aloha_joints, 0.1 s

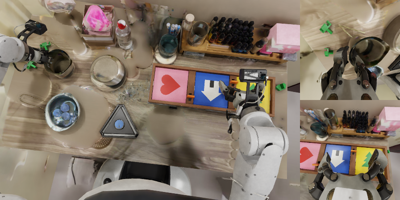R joints -88 -79 93 -125 -77 -4 63, 464 -241 204, 81 13 -57, 16 -99 1, 121. L joints 43 -28 -42 -67 15 -13 -62, 457 490 92, 24 -11 -97, -17 -98 7, 10. Camera 223 24 913, 17 3 -99, 18 -98 0
[0.751, -0.494, -0.739, -1.171, 0.267, -0.225, -1.080, 0.08, -1.534, -1.385, 1.615, -2.190, -1.344, -0.067, 1.096, 1.00]

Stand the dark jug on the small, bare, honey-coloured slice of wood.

[0.739, -0.517, -0.734, -1.134, 0.271, -0.246, -1.089, 0.00, -1.534, -1.385, 1.615, -2.190, -1.344, -0.067, 1.096, 1.00]
